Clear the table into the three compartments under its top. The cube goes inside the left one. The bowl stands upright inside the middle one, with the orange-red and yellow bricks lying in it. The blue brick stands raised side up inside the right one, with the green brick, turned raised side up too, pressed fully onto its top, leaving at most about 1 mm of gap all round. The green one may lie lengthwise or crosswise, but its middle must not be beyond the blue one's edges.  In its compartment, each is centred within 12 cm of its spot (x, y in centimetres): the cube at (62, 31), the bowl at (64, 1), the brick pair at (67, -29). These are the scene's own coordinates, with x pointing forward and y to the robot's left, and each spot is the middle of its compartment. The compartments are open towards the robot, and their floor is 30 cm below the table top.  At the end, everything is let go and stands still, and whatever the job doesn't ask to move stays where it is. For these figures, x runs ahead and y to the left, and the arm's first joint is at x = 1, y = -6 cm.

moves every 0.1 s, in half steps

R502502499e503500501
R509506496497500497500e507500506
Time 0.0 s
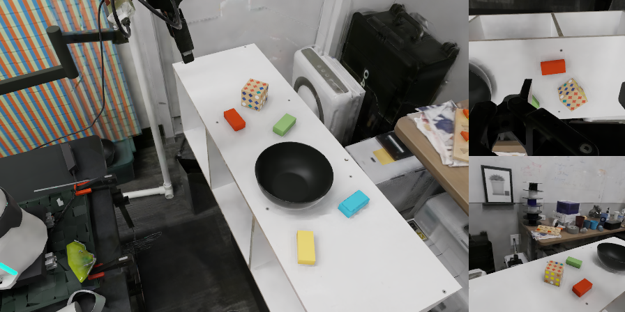C549 R471603412514598511465494593089e374501334

R523512493493498494500e515498511
R539520489490498491500e525498518
R555526486486498486500e538498525
R572534486483498485500e550498533
R583540487480496482500e563500539
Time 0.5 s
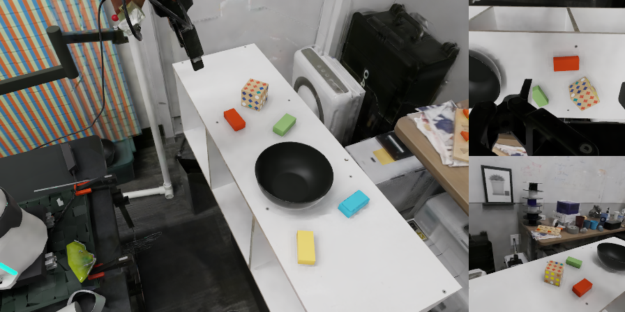C549 R477607409520598504461504592089e378501337

R592544493480494482500e576502542
R599550498482490482500e588504542
R602554506484486481500e598508538
R602560512486484482500e607514534
R599566520491480482500e614518529
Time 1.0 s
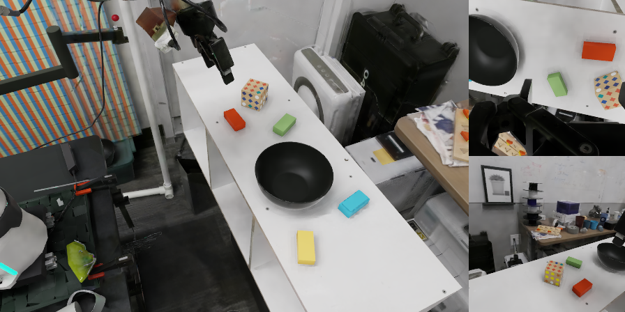C549 R493617408532595494454521587089e392502342

R595570530493478483500e619524522
R589574537498474484500e623532515
R582576547503472486500e627538504
R572576555511470489500e629544493
R563574563516470491500e629550482
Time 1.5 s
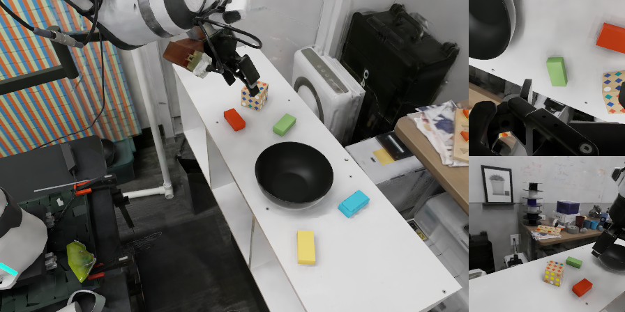C549 R505631413542591499441528576089e411507344

R550570570521468494500e627556472
R538564573524468496500e623562463
R530554574530468499500e617566454
R523544573532470500500e610570446
R518534570537470500500e601572439
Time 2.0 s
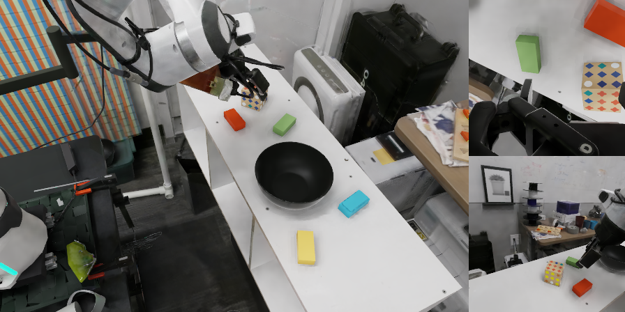C549 R509642424543588520427521564089e430517338

R512524566537472500500e592576434
R507514560539474501500e584576431
R504504552539476501500e574576428
R503496544538478502500e564574430
R503488538535480501500e554570432
